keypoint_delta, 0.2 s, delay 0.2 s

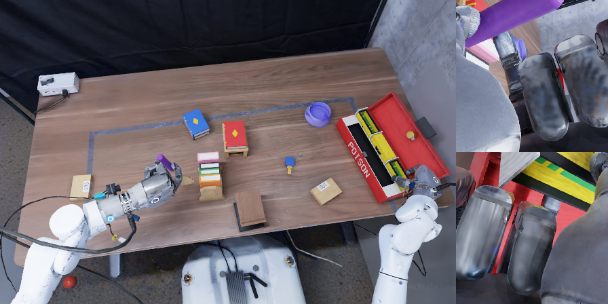R 576 962 378, -9 94 33, -95 2 -30, 28, tips -52 -146 239, -49 -184 239, -25 -147 137, -3 -149 134, 15 -155 126. L -170 808 346, 3 30 95, 94 -34 8, 14, tips -67 156 224, -70 181 226, -35 153 129, -16 156 127, 5 164 120. Camera 1038, 0 90 44, 100 0 0

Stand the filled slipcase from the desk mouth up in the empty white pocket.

R500506499473501491527500508i500499500 L500500500487505499513495501t500500500i500499500
